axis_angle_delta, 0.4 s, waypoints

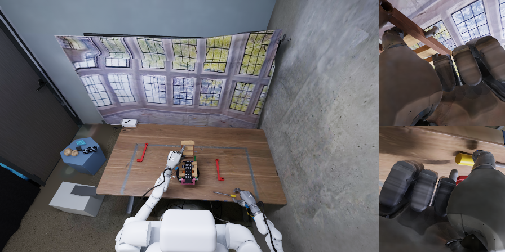R 317 -347 18, 28 43 -86, -95 26 -18, 38, tips -55 -145 233, -52 -192 233, -23 -147 130, -4 -151 127, 16 -156 123. L 563 48 235, 87 -22 -45, 47 4 88, 63, tips -75 131 225, -77 209 224, -30 149 127, -9 149 125, 11 154 120. Camera -87 5 1293, 65 0 -76, 2 -100 1

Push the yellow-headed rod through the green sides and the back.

right position: 0.2 0.1 -0.5; rotation: 0.12 0.45 -0.88 0.3; gripper: 0.0; thumb: 0.7 -1.2 -0.4; index: 0.5 1.6 -0.4; ring: 0.0 0.0 0.0
left position: 0.0 0.0 -0.1; rotation: 0.79 0.06 -0.61 0.1; gripper: 2.0; index: 0.0 0.0 0.0
